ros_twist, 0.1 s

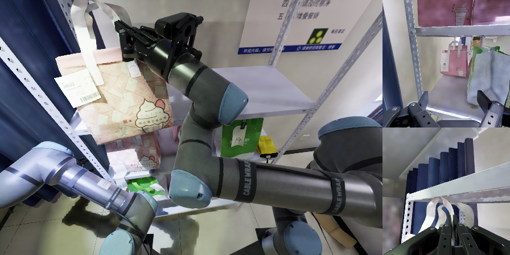R 340 219 1048, 55 77 33, 81 -59 2, 6. L 478 687 249, 35 -92 -17, -93 -36 1, 88. Camera -69 79 1140, 69 -3 -72, -4 -100 1

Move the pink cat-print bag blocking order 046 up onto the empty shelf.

right_twist: {linear: {x: 0.176, y: 0.059, z: -0.019}, angular: {x: 0.03, y: 0.03, z: -0.08}}
right_gripper: {position: 0.000}
left_twist: {linear: {x: 0.000, y: 0.000, z: 0.000}, angular: {x: 0.00, y: 0.00, z: 0.00}}
left_gripper: {position: 0.088}
